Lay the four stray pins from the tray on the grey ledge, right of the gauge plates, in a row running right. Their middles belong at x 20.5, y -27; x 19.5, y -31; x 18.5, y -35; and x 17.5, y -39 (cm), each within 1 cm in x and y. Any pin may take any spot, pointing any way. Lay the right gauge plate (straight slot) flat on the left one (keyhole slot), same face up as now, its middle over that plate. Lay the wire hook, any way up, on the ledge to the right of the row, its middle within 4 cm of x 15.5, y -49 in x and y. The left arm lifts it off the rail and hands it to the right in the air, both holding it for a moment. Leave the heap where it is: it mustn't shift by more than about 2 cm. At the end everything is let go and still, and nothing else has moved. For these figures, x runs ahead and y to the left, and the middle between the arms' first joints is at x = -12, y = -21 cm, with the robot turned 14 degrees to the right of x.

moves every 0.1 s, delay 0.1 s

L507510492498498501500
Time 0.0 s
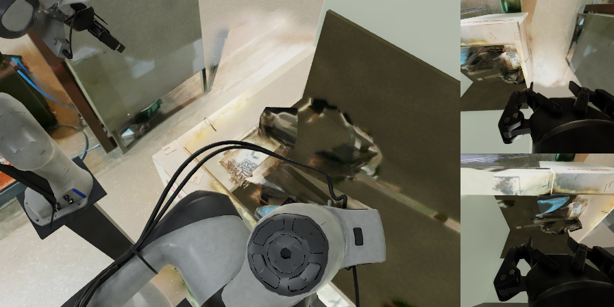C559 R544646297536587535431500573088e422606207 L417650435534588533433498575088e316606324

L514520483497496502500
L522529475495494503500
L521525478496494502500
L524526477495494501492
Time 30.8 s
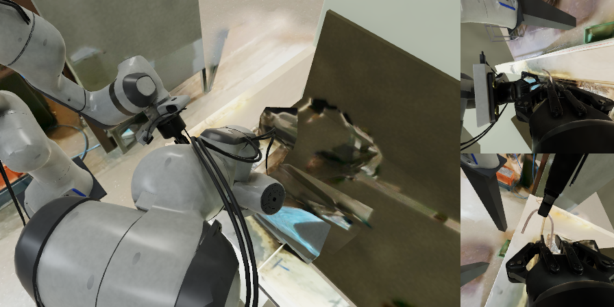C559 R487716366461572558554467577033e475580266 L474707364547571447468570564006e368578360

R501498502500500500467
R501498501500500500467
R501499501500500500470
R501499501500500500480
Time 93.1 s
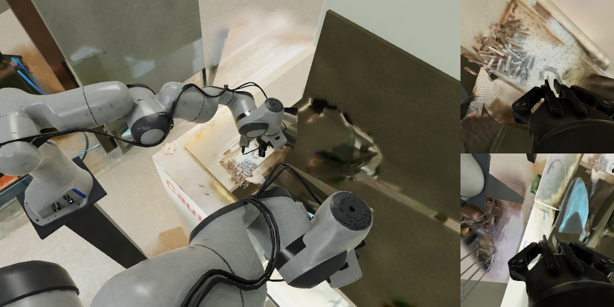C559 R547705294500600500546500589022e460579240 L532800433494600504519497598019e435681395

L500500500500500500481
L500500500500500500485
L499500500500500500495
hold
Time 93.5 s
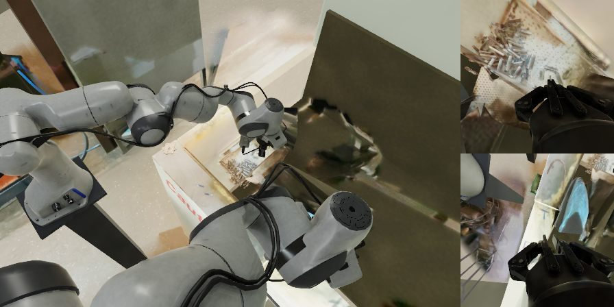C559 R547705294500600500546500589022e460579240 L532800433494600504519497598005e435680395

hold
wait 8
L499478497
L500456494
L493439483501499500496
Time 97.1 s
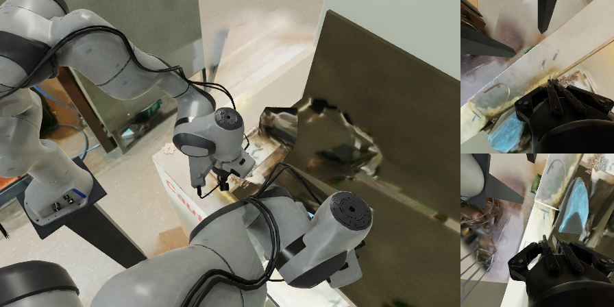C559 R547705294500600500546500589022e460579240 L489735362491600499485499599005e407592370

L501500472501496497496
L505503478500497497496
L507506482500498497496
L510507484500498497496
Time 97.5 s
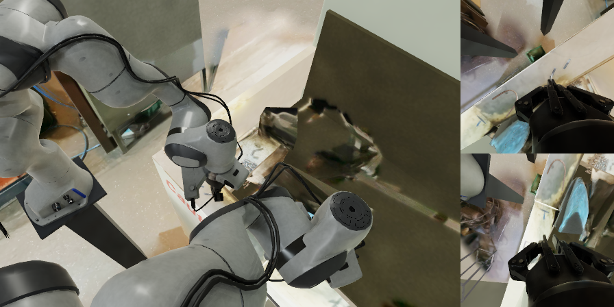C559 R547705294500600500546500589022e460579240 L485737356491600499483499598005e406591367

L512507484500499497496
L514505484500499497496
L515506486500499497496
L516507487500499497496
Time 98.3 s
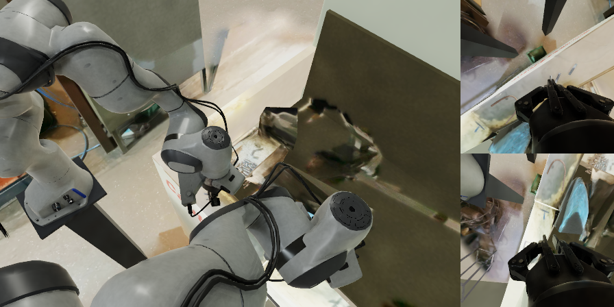C559 R547705294500600500546500589022e460579240 L482742353491600499481500598005e408592367

L518501490
L519499491501500497496
L519499491501500497496
L519499491501500497496
L519499491501500497496
L519499491501500497496
L519499491501500497496
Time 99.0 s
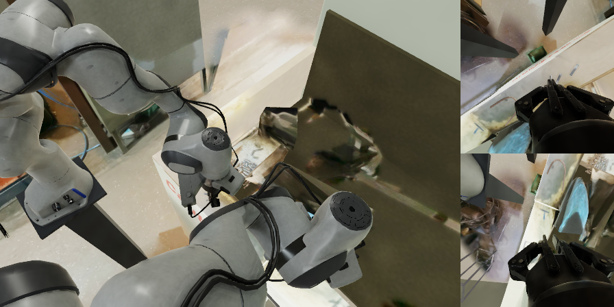C559 R547705294500600500546500589022e460579240 L483742353492600498481500598005e409593367

L517499492
L514500494
L509501498
L505502500
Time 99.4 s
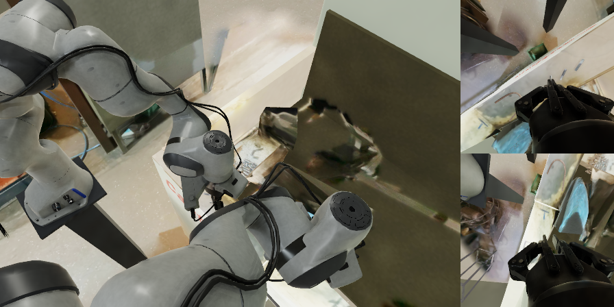C559 R547705294500600500546500589022e460579240 L486742351494600499481500598005e409593366

L503501502
L503501502
L503500502
L503500502
L503500502
L503500502
L503500502
L503500502
L502500501
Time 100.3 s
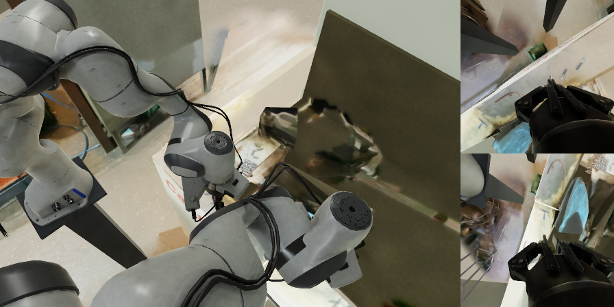C559 R547705294500600500546500589022e460579240 L487742351494600499481500598005e410594366

L501501501
hold
hold
hold
L500500500500500501516
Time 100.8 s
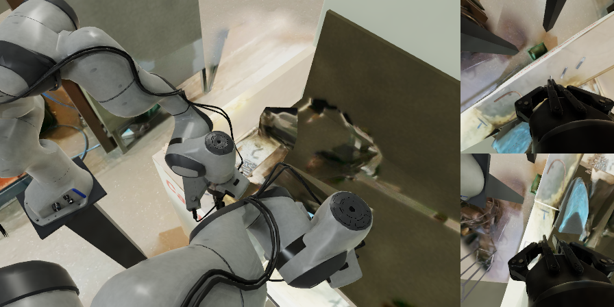C559 R547705294500600500546500589022e460579240 L487742351494600499481500598005e410594366

L500499500500500500516
L500499500500500501515
L499499500500500501505
hold
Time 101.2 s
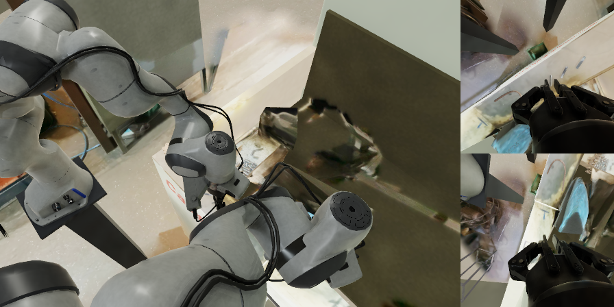C559 R547705294500600500546500589022e460579240 L487742351494600499481500598021e410594366

hold
hold
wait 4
L502481509501497500500
L505462517501495500500
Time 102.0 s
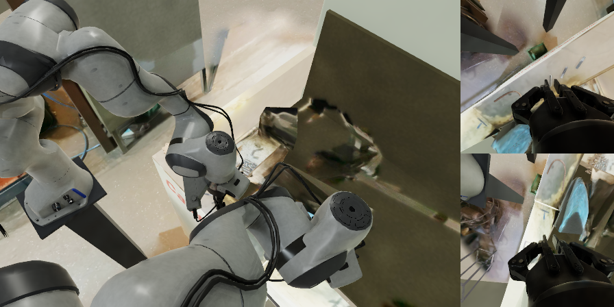C559 R547705294500600500546500589022e460579240 L487742351494600499481499598021e410594367

L509462530502491499500
L511468541502488499500
L510479547502486499500
L506490536501488500500
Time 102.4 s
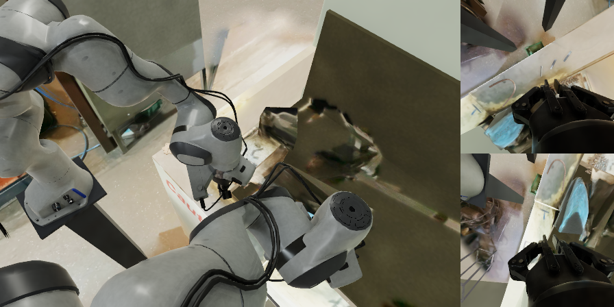C559 R547705294500600500546500589022e460579240 L491734359494600502473497596021e407592368

L507496535501488500500
L509498534501487499500
L513499539501486499500
L511501532501489500500
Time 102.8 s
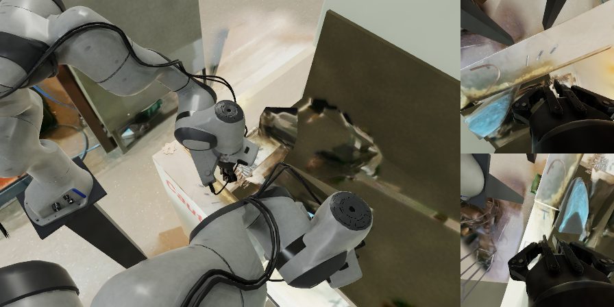C559 R547705294500600500546500589022e460579240 L494732373495600503460495591021e407592370

L513506534501489500500
L515510535501488500500
L517513539501486499500
L515512531501489499500
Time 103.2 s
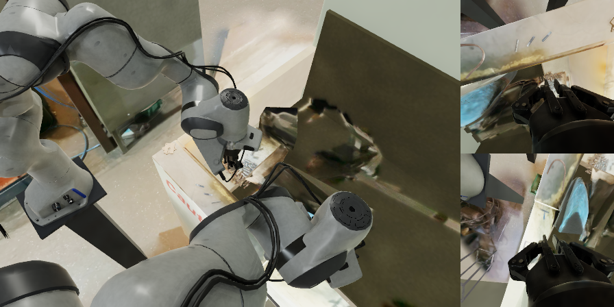C559 R547705294500600500546500589022e460579240 L497733382495600504451494587021e409593373

L516517531501489499500
L518522530501489499500
L521527533501488499500
L518523527501490499500
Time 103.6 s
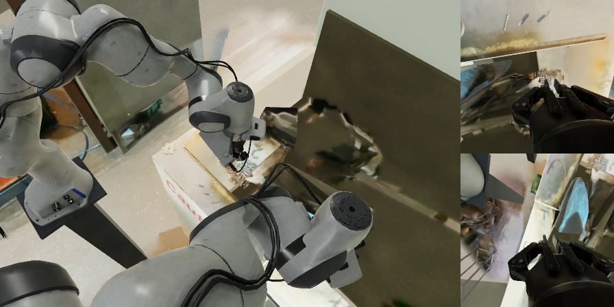C559 R547705294500600500546500589022e460579240 L501738393494600505440492579021e414598376

L519528527501490498500
L521531526501490497500
L523535528501489497500
L521530522501491497500
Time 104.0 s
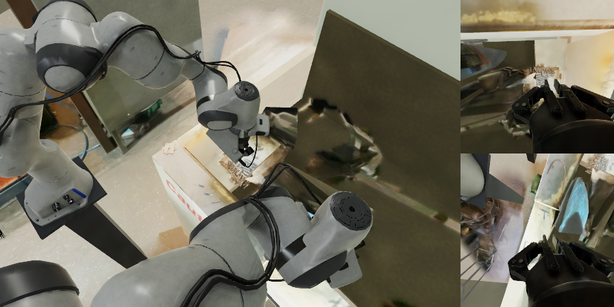C559 R547705294500600500546500589022e460579240 L504744400493600507433490574021e420604378

L522532524501491496500
L523534525501490496500
L525536528501489496500
L521530523500491496500
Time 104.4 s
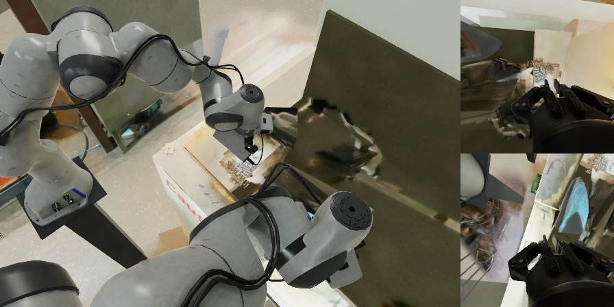C559 R547705294500600500546500589022e460579240 L508753407493599508427489567021e426611380

L523532524500490496500
L523534525500490496500
L525537528501489495500
L522531523500491496500
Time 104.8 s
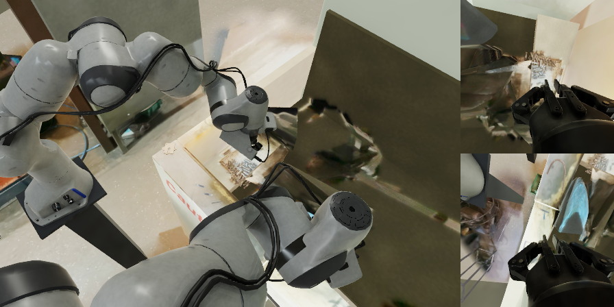C559 R547705294500600500546500589022e460579240 L512762416492599509420488559021e431621383

L522534524500491496500
L523535525500491496500
L524538529501491496500
L521532524500493496500
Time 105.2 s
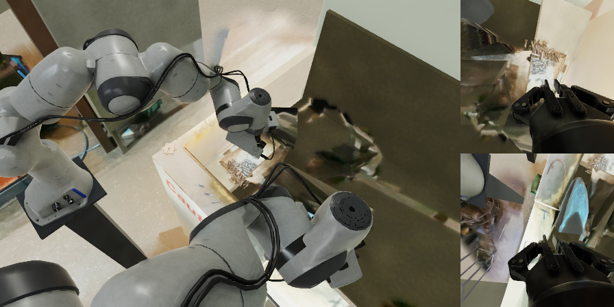C559 R547705294500600500546500589022e460579240 L517771423493599510416489552021e435631385

L520534524500494497500
L519534524499494497500
L519534525499495497500
L517532523499495498500
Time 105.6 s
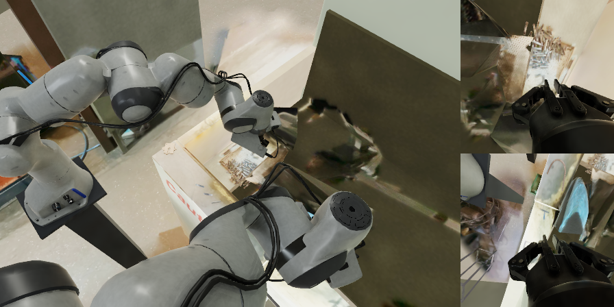C559 R547705294500600500546500589022e460579240 L520780429494599511413489548021e438641388

L513524517499496498500
L511522511499497498500
L509520506499498498500
L507518503
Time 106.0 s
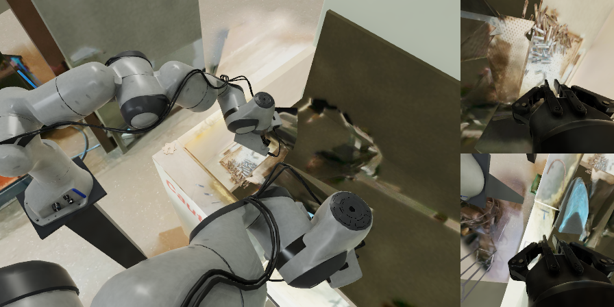C559 R547705294500600500546500589022e460579240 L522786433495599512412490547021e439650390

L505517503
L504515503
L504514504498498499500
L504513504498498499500
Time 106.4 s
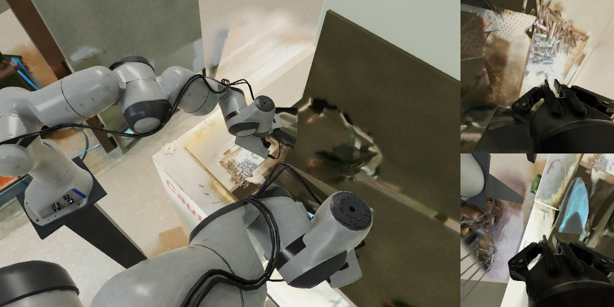C559 R547705294500600500546500589022e460579240 L523790433495599512412490547021e439654390

L504513504498498499500
L504511504498498498500
L503509503498498498500
L503506502498498498500
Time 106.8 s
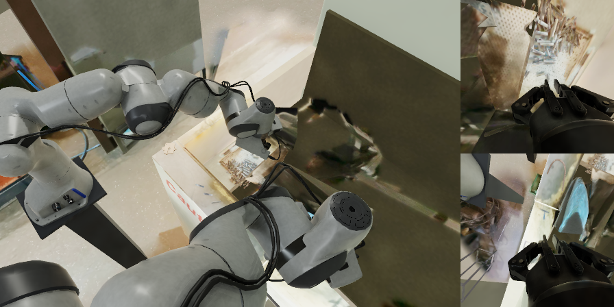C559 R547705294500600500546500589022e460579240 L523793434494599512412489546021e439657391

L503504502
L503503501
L503502501
L502502501
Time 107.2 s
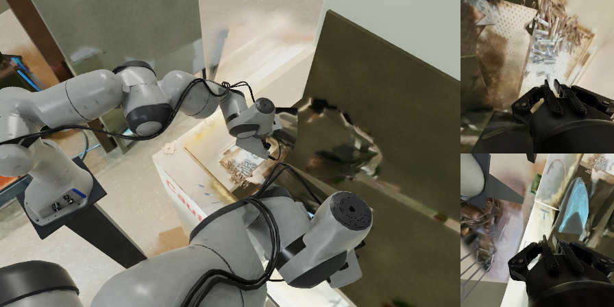C559 R547705294500600500546500589022e460579240 L523793434494599512412490546021e439658391

L502503501
L502503501
L502503501
L502503501
L502503501
L502503501
L502503501
L501502501
hold
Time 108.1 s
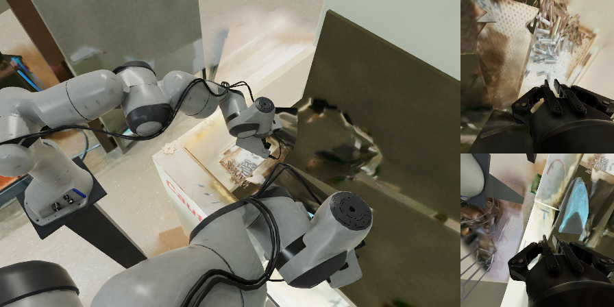C559 R547705294500600500546500589022e460579240 L524794434495599511411491544021e439658391

hold
L502500499
L502500499
L502500499
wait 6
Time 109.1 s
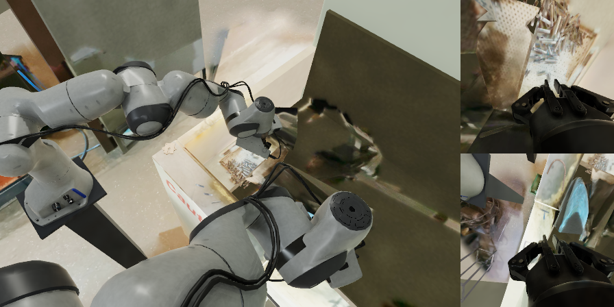C559 R547705294500600500546500589022e460579240 L524794434495599510411491545021e439659391

hold
L501503500
L501506499
L501507499
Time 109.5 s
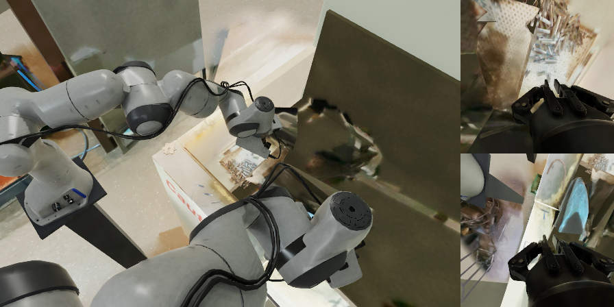C559 R547705294500600500546500589022e460579240 L524794434495599510411491545021e439659392

L501509499
L501510500
L501509500
L502509501
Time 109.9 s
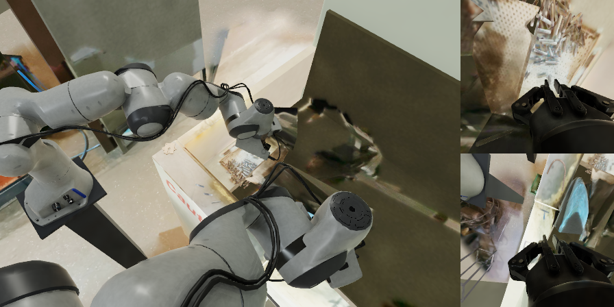C559 R547705294500600500546500589022e460579240 L524796434495599510411491545021e439661392

L502509501
L502507501
L502506501
L502505501
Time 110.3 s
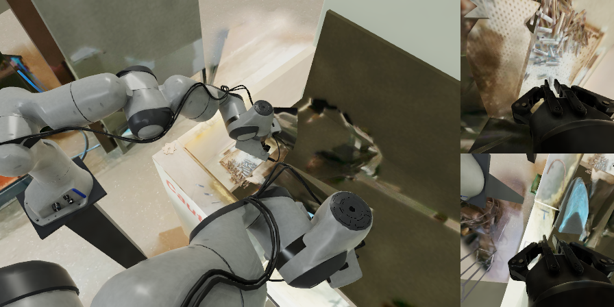C559 R547705294500600500546500589022e460579240 L523799434495599510411491545021e439663392

L502505501
L501505501
L501505501
L501505501
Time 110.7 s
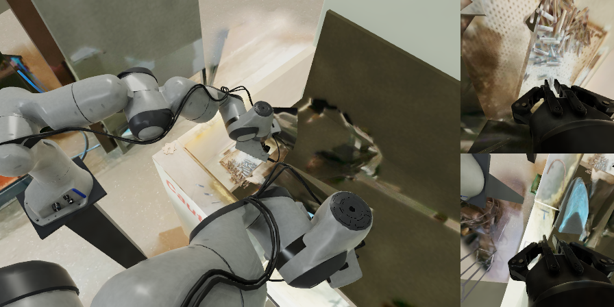C559 R547705294500600500546500589022e460579240 L524800434495599510411492545021e439665392

L501506501
L500508501
L499509500
L499511500
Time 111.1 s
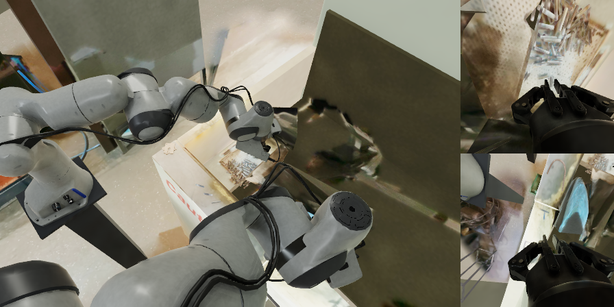C559 R547705294500600500546500589022e460579240 L524800435496599510411492545021e439665392

L500500500
hold
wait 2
L499501500500500500492
L499502500500500500492
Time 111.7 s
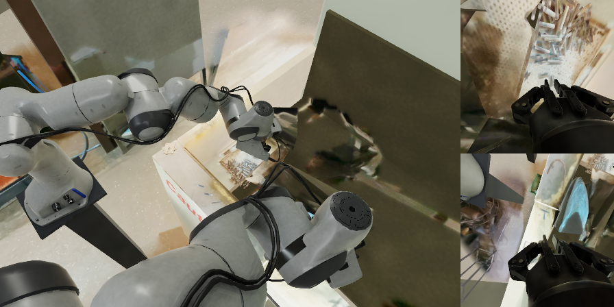C559 R547705294500600500546500589022e460579240 L525800435496599510411492545019e439666392

L499502500500500500482
L499501500500500500488
L499501500500500500491
hold
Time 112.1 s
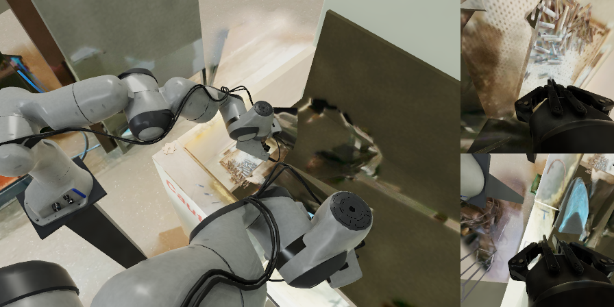C559 R547705294500600500546500589022e460579240 L524800435496599510411492545005e439665392

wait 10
L499479495
L498457491
L491438480
L482424469
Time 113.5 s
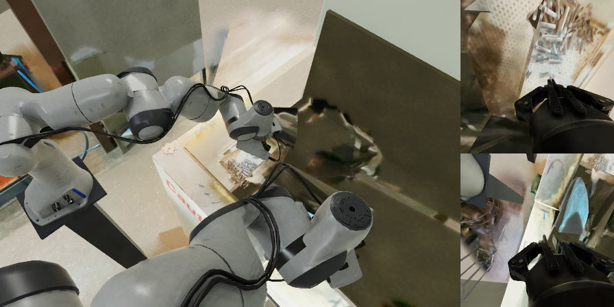C559 R547705294500600500546500589022e460579240 L526798434498599510411494545005e439662392

L480436471
L472436464
L466437460
L463435455500498501496
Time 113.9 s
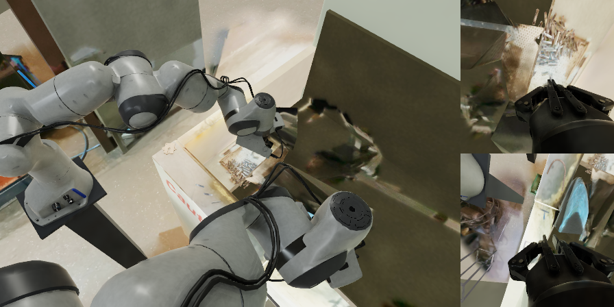C559 R547705294500600500546500589022e460579240 L525780426498600509412494547005e438643387

L467448465
L466445462
L466443459501497501496
L465439453501497500496
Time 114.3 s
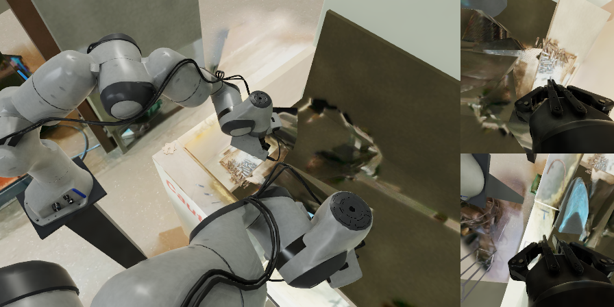C559 R547705294500600500546500589022e460579240 L520769416499600508412495548005e435629383

L465434448501497500496
L469447462501497500496
L468446463501497500496
L467446463501497500496
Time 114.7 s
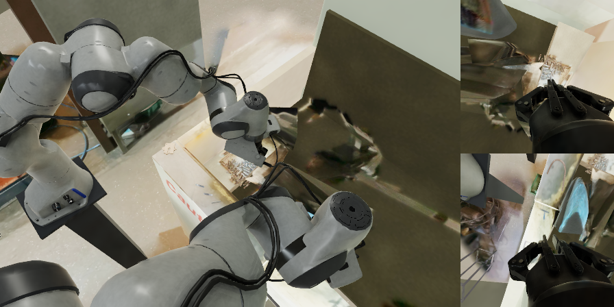C559 R547705294500600500546500589022e460579240 L516755402500600507412496548005e429615376

L466442457501497500496
L467445454502497500496
L467450454502497500496
L466457457502497501496
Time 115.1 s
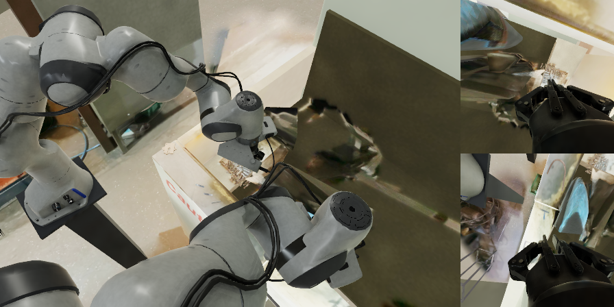C559 R547705294500600500546500589022e460579240 L511741387502600506412499548005e420603370

L470469474502497501496
L470476474502497502496
L471480472502497502496
L471481464502497501496
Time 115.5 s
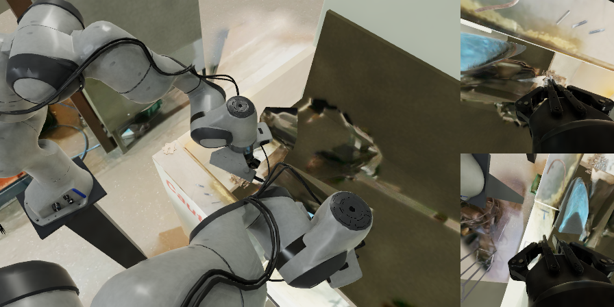C559 R547705294500600500546500589022e460579240 L507736377503600505412500548005e414597366

L476483471502498501496
L477486468
L477488466502498500496
L476491461502497500496
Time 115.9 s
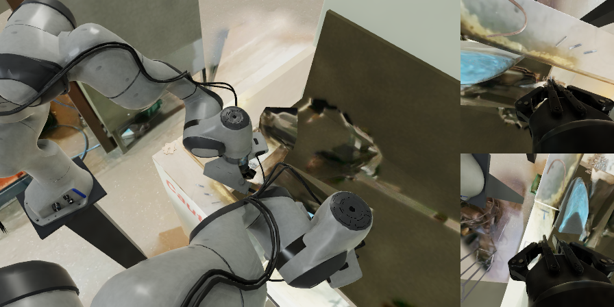C559 R547705294500600500546500589022e460579240 L503734366502600505412499548005e411595363

L480491470502497500496
L481492468502497499496
L481493468501497498496
L481494467501498498496
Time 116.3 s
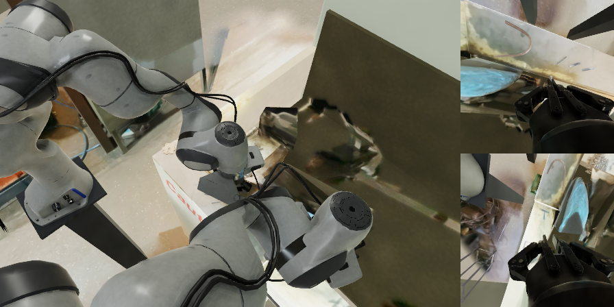C559 R547705294500600500546500589022e460579240 L499735356502600505412499548005e410594360

L482494472
L484499479502498499496
L486502486502497499496
L488505491502497499496
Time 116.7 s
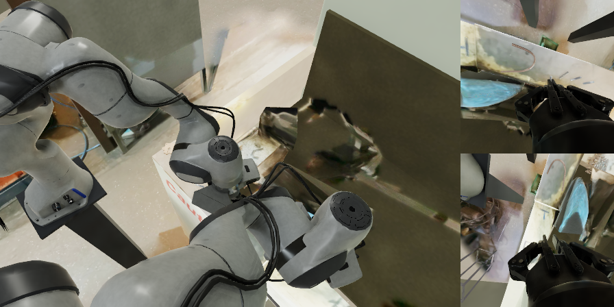C559 R547705294500600500546500589022e460579240 L496736347502600505412499548005e409594357

L490507494502497499496
L492507495502498499496
L494505497502498499496
L495505498502498499496
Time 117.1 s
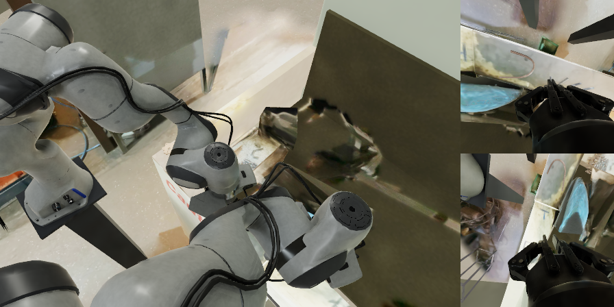C559 R547705294500600500546500589022e460579240 L494739344502600505412499548005e409594356

L496505499502498499496
L496506500502498499496
L496507500502498499496
L496505500502498499496
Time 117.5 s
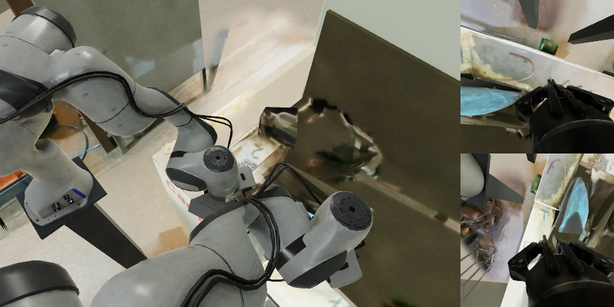C559 R547705294500600500546500589022e460579240 L494742344502600505412500548005e411595356

L496502500502498499496
L497499500502498499496
L497498500502498499496
L497498500502498499496
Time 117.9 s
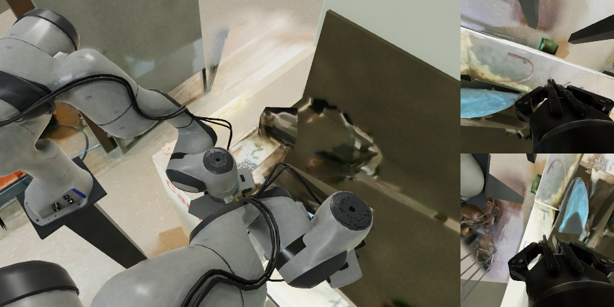C559 R547705294500600500546500589022e460579240 L494743344502600505412500548005e411596355

L497498500502498499496
L497498501502498499496
L497498501
L497498502
L497498503
